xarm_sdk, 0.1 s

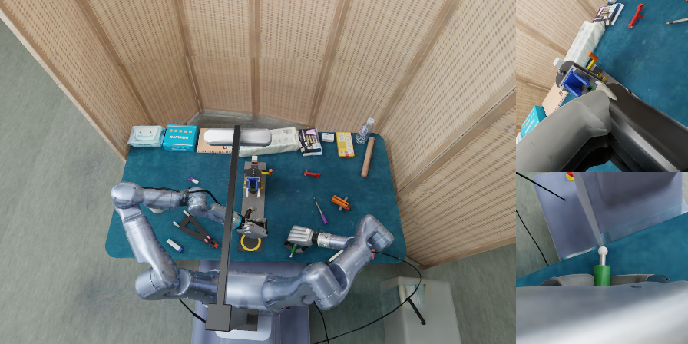R 200 -194 31, -48 18 -86, 35 94 0, 15, tips -8 104 113, -23 115 143, -29 85 92, -45 83 82, -60 78 70. L 284 -32 254, 81 -16 -56, -54 -58 -62, 36, tips -2 91 119, 16 120 144, 19 65 66, 34 65 59, 50 71 53. Camera -83 -48 1322, 46 2 -89, 5 -100 0
right.set_servo_cartesian([200.0, -194.3, 30.5, 179.9, -30.9, 159.8])
right.set_gripper_position(135)
right.move_thumb(-8.4, 104.3, 113.2)
right.move_index(-22.7, 115.2, 142.9)
right.move_middle(-29.5, 84.8, 92.0)
right.move_ring(-45.0, 82.8, 82.1)
right.move_little(-60.0, 78.1, 70.3)
left.set_servo_cartesian([283.5, -31.9, 254.4, -132.1, -33.8, -74.7])
left.set_gripper_position(318)
left.move_thumb(-1.7, 90.9, 118.8)
left.move_index(15.9, 120.2, 144.2)
left.move_middle(18.6, 65.1, 66.1)
left.move_ring(33.8, 65.4, 59.1)
left.move_little(49.9, 71.2, 53.2)

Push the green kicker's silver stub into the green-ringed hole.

right.set_servo_cartesian([213.7, -180.1, 61.4, 180.9, -34.2, 158.2])
right.set_gripper_position(0)
right.move_thumb(-8.4, 104.2, 113.2)
left.set_servo_cartesian([274.8, -36.6, 261.1, -130.2, -29.1, -80.2])
left.set_gripper_position(289)
left.move_thumb(-1.6, 90.4, 119.6)
left.move_little(49.9, 71.3, 53.2)
